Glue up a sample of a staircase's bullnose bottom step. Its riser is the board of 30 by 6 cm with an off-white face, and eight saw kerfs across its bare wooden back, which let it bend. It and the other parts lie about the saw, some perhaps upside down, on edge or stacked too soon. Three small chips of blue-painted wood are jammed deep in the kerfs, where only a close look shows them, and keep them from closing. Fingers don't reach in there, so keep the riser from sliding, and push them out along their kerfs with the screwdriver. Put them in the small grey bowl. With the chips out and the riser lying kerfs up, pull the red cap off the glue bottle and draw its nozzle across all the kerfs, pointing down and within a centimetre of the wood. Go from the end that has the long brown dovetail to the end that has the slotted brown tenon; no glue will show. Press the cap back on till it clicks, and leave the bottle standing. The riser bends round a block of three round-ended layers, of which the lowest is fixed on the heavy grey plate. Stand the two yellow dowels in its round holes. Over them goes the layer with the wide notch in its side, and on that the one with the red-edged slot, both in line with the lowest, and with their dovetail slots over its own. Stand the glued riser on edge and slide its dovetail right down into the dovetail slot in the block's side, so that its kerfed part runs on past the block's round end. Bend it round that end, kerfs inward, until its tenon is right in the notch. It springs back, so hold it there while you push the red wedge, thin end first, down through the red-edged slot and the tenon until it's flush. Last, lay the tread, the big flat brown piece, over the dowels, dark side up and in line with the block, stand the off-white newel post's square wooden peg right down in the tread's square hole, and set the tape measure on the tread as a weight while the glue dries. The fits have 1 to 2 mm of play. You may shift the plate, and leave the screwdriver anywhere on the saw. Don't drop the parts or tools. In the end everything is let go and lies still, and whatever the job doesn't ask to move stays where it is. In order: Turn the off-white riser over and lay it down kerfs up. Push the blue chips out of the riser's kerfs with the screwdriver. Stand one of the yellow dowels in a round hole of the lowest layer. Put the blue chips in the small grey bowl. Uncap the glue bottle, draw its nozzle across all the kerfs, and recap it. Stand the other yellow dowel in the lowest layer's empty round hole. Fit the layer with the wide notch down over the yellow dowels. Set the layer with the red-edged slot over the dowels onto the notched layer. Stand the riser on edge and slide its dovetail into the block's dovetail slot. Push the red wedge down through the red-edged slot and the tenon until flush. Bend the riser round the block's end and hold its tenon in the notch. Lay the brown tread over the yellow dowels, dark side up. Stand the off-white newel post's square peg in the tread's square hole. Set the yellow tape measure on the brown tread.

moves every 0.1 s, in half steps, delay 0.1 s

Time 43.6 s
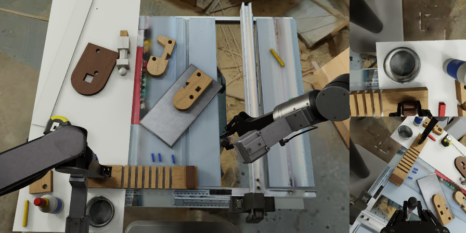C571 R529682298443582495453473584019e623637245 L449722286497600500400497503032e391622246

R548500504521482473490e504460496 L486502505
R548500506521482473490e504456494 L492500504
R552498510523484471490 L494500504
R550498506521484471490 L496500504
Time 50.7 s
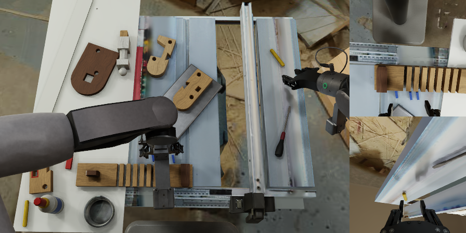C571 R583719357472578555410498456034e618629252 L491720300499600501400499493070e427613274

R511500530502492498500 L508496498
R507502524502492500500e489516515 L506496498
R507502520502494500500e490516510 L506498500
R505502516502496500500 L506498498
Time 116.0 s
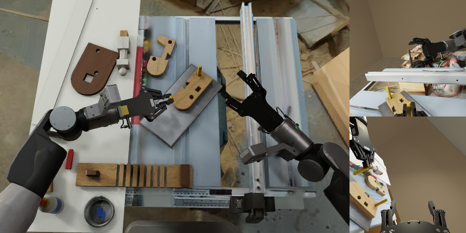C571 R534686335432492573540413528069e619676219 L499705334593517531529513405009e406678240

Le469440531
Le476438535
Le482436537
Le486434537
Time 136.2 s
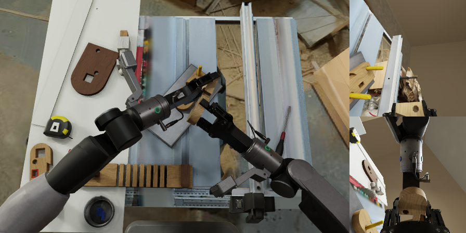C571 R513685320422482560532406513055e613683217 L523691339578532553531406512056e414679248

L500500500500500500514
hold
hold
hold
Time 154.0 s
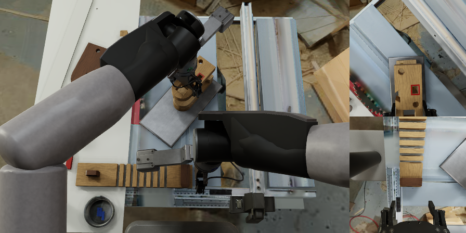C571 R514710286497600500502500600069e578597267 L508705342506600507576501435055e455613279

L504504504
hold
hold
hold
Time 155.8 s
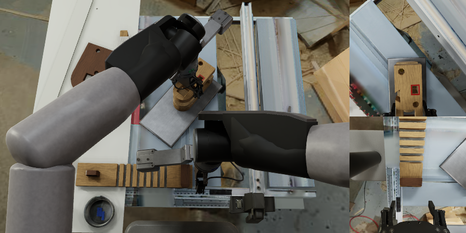C571 R514710286497600500502500600069e578597267 L508709342505600506577500437055e457617279

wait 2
L500512502
L500520502
L502522498
L502516498
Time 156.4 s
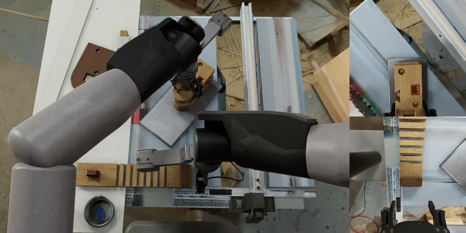C571 R514710286497600500502500600069e578597267 L508711342505600507577500437055e457618280

L500514500
L500514502
L500510500
L500510500
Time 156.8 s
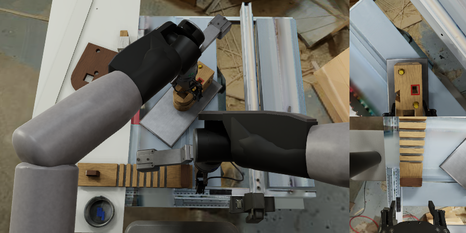C571 R514710286497600500502500600069e578597267 L508714342505600507577500437055e457619280

L500512500
L500508500
hold
hold
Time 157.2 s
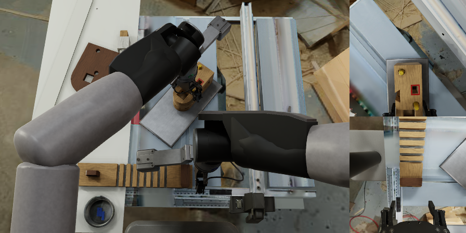C571 R514710286497600500502500600069e578597267 L508715342505600507577500437055e458620280

hold
R476516499500500508500 L500502498500502500516
R450534500501500516500 L500502498500502500516
R456532496499500512500 L500502498500500500514
R462532494498500510500 L500484500
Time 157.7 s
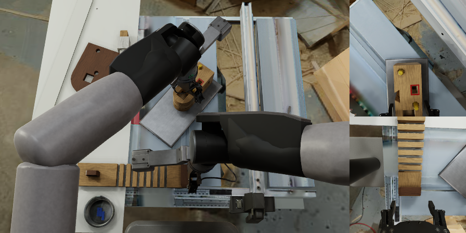C571 R509714287491600500502500600069e578601269 L508716342505600507577500436068e458620280

R458534498501500512500e501548522 L500470498
R464534494498500510500e503550520 L498464502
R476534495498502506500 L498466500
R488532499 L500468500
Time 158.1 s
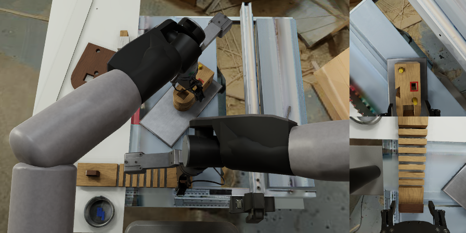C571 R502720286484599501503500600069e577608273 L508711342505600507577500436069e457618280

R494528496 L500470500
R496522498 L500474500
R498514498 L500484500
R498512500 L500492500
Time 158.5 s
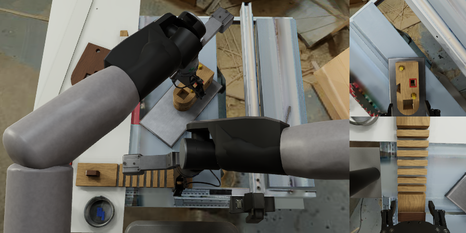C571 R500725286484599500503500600069e575612275 L508706342505600507577500436069e457615279

R498512500
R498514500e506522504
R500516500e506524506
R496516498
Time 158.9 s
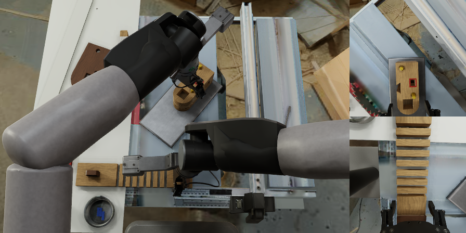C571 R500727286484599501503500600069e575615275 L508706342505600507577500436069e457615279

R498510498
R498504498
hold
hold
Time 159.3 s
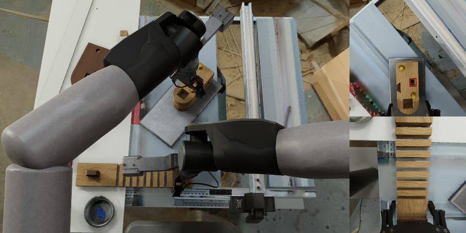C571 R500729286484599501503500600069e575617276 L508706342505600507577500436069e456614279

hold
R500500500500498502460 L498472490498500494467
R500500500500498502460 L497444480495502486467
R502500500500500500460 L497428478495502484478
R502500500500500500460 L497452486498500490495
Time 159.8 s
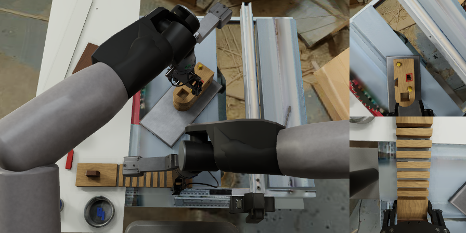C571 R499729286483599500502500600060e575616276 L508699339511599504576494436040e451610278

R502470500500500500460 L501446472495502482500
R502440500 L500428450491506470500e431448469
R505426518512496505490 L499420444494508464500e416444460
R513428531520492509490 L497430442498510466500
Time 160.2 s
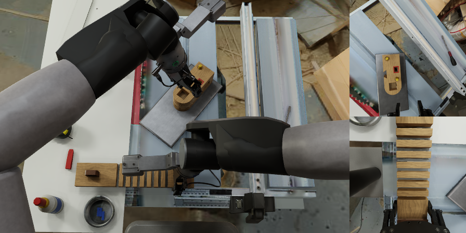C571 R500722286483599501502499600060e578613274 L509686331528596498572478434038e439603273

R524448539529490513490e567480471 L501464436498512464500
R528464547533488517490e575496471 L507488436498512462500
R532474541531488517490 L502502458497508478500e461496480
R534474543533488515490 L499504484498502494500e500482490
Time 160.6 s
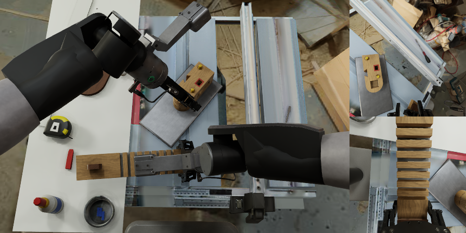C571 R505713295473594520494478597060e590608268 L510679319550586494559461429038e423601267

R534474541533488515490
R534476541533488515490
R536476542531488515490e574530459
R536476542531488515490e576542455
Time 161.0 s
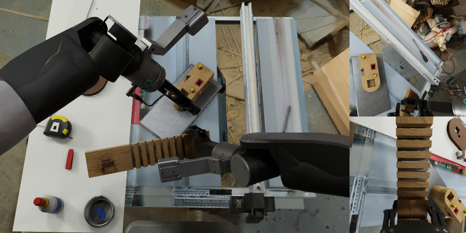C571 R511708304461583539488454588060e602609261 L509679318551586494558460429038e423599266

R534480541531492517490
R534480539531490517490 Le508490498
R536480538531488515490e560548449 Le508490498
R538478544531490515490e558558445
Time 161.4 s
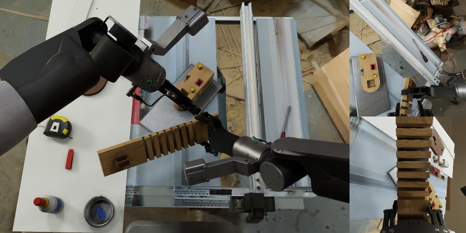C571 R517703313447567552485432572060e615615252 L509680318551586494558460429038e423598266

R536482542527492515490
R532484537525494513490
R527488529518496509490e525538469
R517496515510498506490e519536477
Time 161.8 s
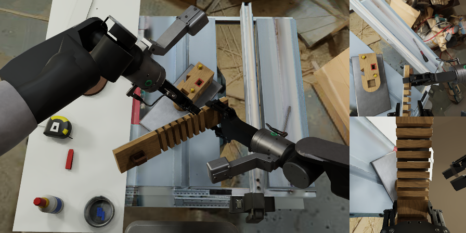C571 R522698320438551560487418556060e622623244 L509680318551586494559461429038e424598266

R513494515508498506490
R509490516510496506490
R513490517510498506490
R511494514508498504490e509522486
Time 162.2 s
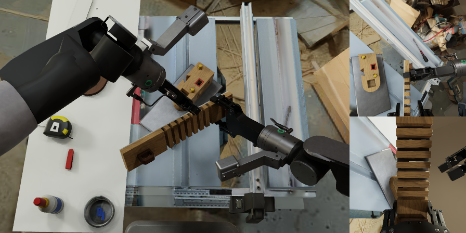C571 R525697323434544561489414550060e625628241 L509680318551586494558460429038e424598266

R511496512508498504490e509522486
R511492512508498506490
R511492512508498504490
R509492512506500504490
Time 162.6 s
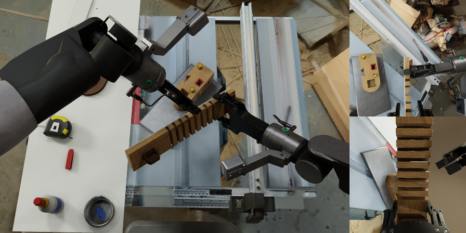C571 R526696325432539562490411545060e626630240 L509680318551586494558460429038e424598266

R504496506
hold
R500496502
R500496502
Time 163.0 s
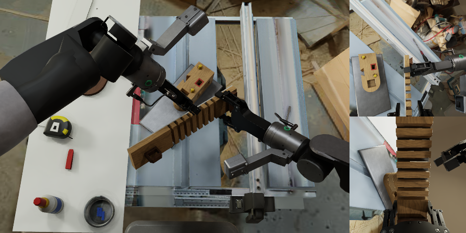C571 R527696326431537563491410543060e626631240 L509680318551586494558460429038e424598266

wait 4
L510516498
L518530497
L516536495
L512530495
L506518498
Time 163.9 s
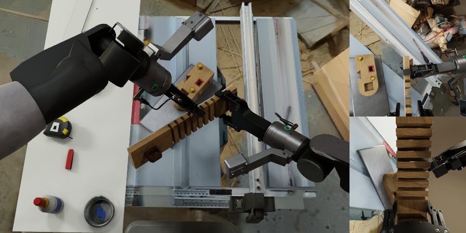C571 R527695326431537563491410543060e626631240 L512684318551586494558461429038e425599267

L506514498
L506516500
L506516498
L506516500
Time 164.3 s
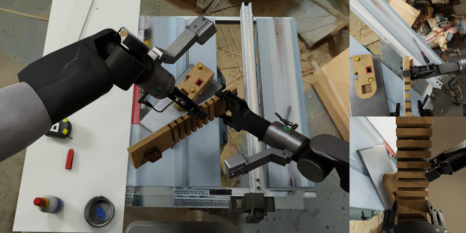C571 R527695326431537563491410543060e626631240 L514687318551586494558460429038e427600268

L506516500e496518508
L506516500e496518508
L504510500
L502504500
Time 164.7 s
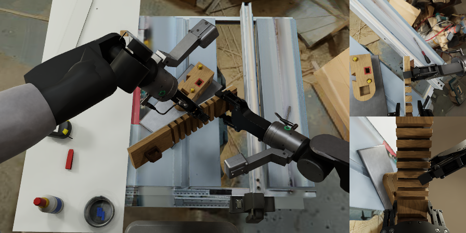C571 R527695326431537563491410543060e626631240 L515689317551586494558460429038e427603270

hold
hold
hold
L500502500500500500462
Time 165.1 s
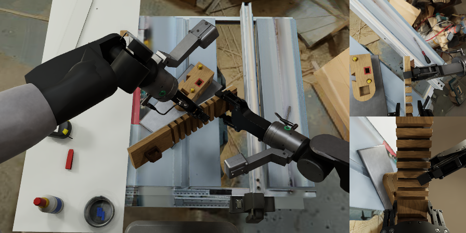C571 R527695326431537563491410543060e626631240 L515689317551586494558460429038e427603270

L500502500500500500462
L500502500500500500475
L502500500500500500484
L502500500500500500484
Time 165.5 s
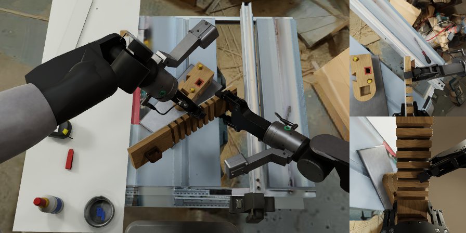C571 R527695326431537563491410543060e626631240 L515690318551586494559461429017e427603270

L500500500500500500484
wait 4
R500500500500500498514
R500500500500500498511
R500500500500500500509
hold
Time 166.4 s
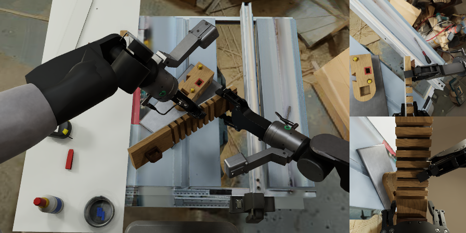C571 R527695326432537563491410543068e626631239 L515690318551586494559461429017e427603270

hold
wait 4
R517492483
R535482468
R544478464 L477498519512494503490
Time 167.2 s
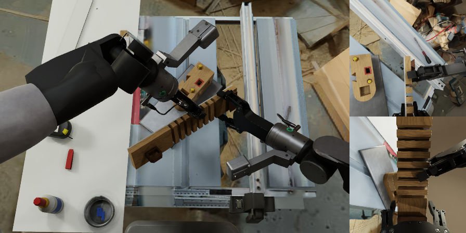C571 R529694324431537562491410543069e627631236 L515690318551586494559461429017e426603270

R544476464 L452498536524486509490
R527484479 L463496528518490505490
R510492494 L463496526516490505490e465506486
L450498538524486509490e459508482
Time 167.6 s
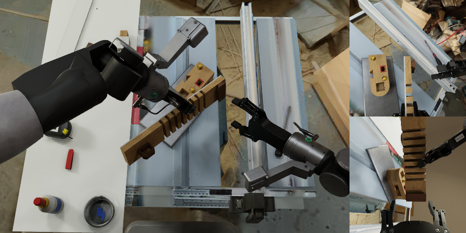C571 R536691319431537563491410543069e632631225 L508690323546588509565473429017e422601267

L465498526516490505490
L467506522516492505490
L457512534522488507490
L461512526516490505490
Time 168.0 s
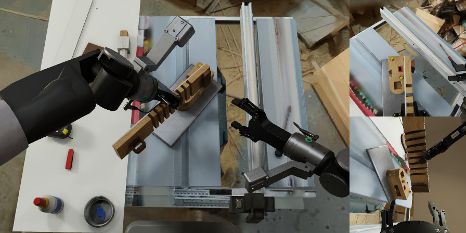C571 R535691318431537563491410543069e632631225 L500691330541588525572486431017e417603264

Re502510496 L475518515512494503490e480522497
Re502510496 L481522515510494504490e482528503
L486528509506494502490
L488522509506496502490
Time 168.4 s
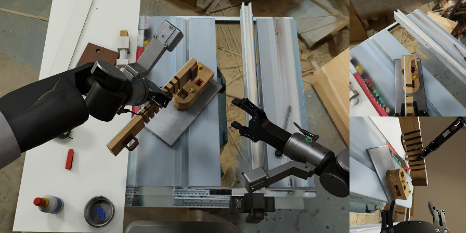C571 R536691318431537563491410543069e632632224 L494694333536586535575495434017e413606263

L488518509
L490516506504498502490
L490512508504496502490
L490512504
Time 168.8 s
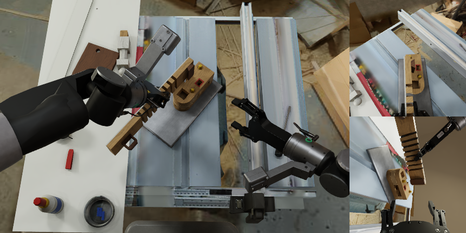C571 R535691318431537563491410543069e632632224 L493698335535586538576498435017e412608264

L492512504504498502490e490518500
L492512506e490520500
L498508502
hold
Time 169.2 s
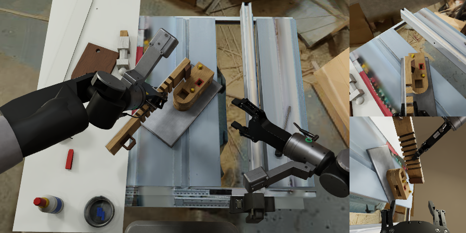C571 R535691318431537563491410543069e632632224 L491700336534585540577500436017e411610264

L498500504
hold
hold
L498498504
L498498504
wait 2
L498502504
L498504506
L500508504
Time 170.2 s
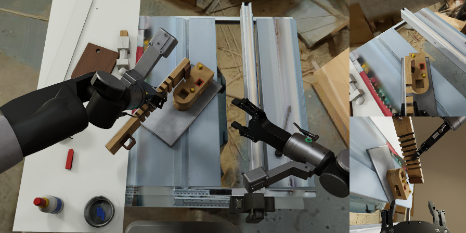C571 R535691318431537563491410543069e632632224 L491700336534585540577500436017e411611264

L500510502
L500512500
L500512500
L500514500
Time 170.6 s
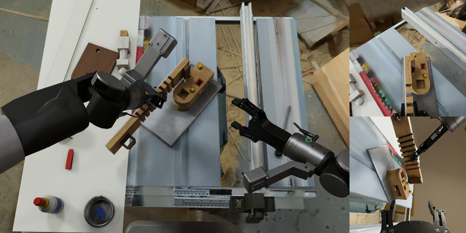C571 R535691318431537563491410543069e632632224 L491702337534585540577500436017e411612265

L500514500
L500510498
L500504498
hold
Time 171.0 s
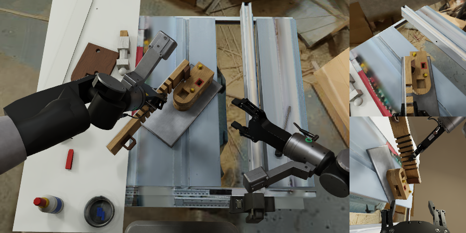C571 R535691318431537563491410543069e632632224 L491704337534585540577500436017e412612265

hold
L502508498
L502514498
L502522496
L500526498
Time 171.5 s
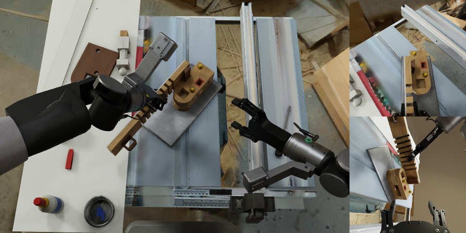C571 R535691318431537563491410543069e632632224 L491705337534585540577500436017e412613266

L500528498
L500528500
L500528500e498524506
L500526500e496526504
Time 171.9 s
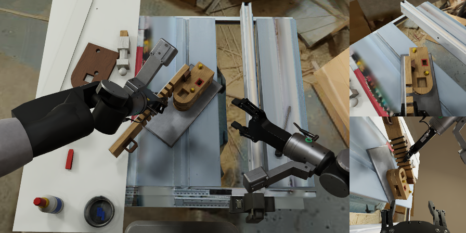C571 R535691318431537563491410543069e632632224 L491710336534585541577500436017e412616267

L500518498
L500514500
L500512502
L500514500
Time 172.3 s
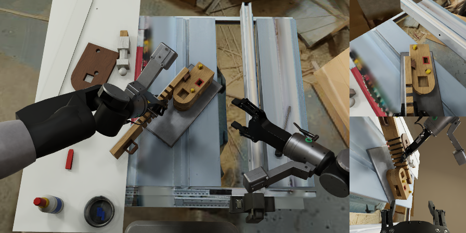C571 R535691318431537563491410543069e632632224 L491714336534585540577500436017e412619268

L500512502
L500514502
L500514500
L502514500
